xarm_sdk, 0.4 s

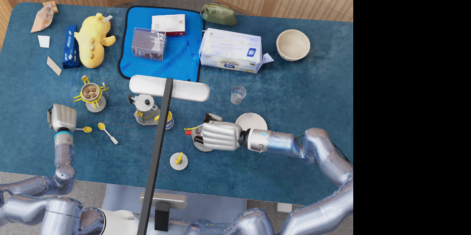R 318 -116 273, 36 7 -93, -21 98 0, 101, tips -21 69 139, -27 162 136, -27 82 75, -44 82 67, -61 88 57. L 346 392 43, 1 -11 -99, 100 8 0, 33, tips 33 93 116, 58 126 135, 54 83 87, 90 89 99, 80 91 59. Camera -82 -48 1505, 32 3 -95, 11 -99 0
right.set_servo_cartesian([318.4, -116.4, 272.7, -179.7, 21.5, -167.9])
right.set_gripper_position(809)
right.move_thumb(-21.4, 68.9, 138.6)
right.move_index(-26.9, 162.0, 136.4)
right.move_middle(-27.0, 81.7, 74.6)
right.move_ring(-44.1, 82.4, 67.5)
right.move_little(-60.5, 87.9, 56.7)
left.set_servo_cartesian([345.9, 391.6, 42.7, 179.9, 6.2, 94.4])
left.set_gripper_position(268)
left.move_thumb(32.7, 92.6, 115.5)
left.move_index(58.4, 126.3, 134.6)
left.move_middle(54.2, 82.8, 86.8)
left.move_ring(90.1, 89.1, 99.4)
left.move_little(80.3, 90.8, 58.9)

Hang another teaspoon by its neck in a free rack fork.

right.set_servo_cartesian([318.4, -116.4, 272.8, -179.7, 21.5, -168.0])
right.set_gripper_position(836)
right.move_thumb(-21.4, 69.2, 138.5)
right.move_index(-27.0, 161.7, 136.5)
left.set_servo_cartesian([345.8, 388.3, 29.9, 180.0, 6.8, 95.0])
left.set_gripper_position(250)
left.move_index(58.4, 126.4, 134.6)
left.move_middle(54.2, 82.8, 86.7)
